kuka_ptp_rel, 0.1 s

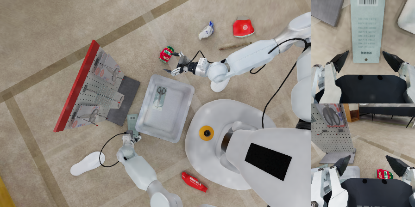R joints -49 22 -23 112 66 8 39, 508 -304 311, 91 0 -42, 0 -100 -1, 95. L joints 6 -68 66 -31 -34 16 39, 552 220 8, 10 -21 -97, -91 -42 0, 95. Camera 465 -18 1184, 1 -4 -100, -93 -37 0

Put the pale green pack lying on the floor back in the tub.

R: GRIP(95.1)
L: PTP_REL {A1 0.06, A2 -0.05, A3 0.00, A4 0.11, A5 0.00, A6 -0.08, A7 0.01}
L: GRIP(95.4)
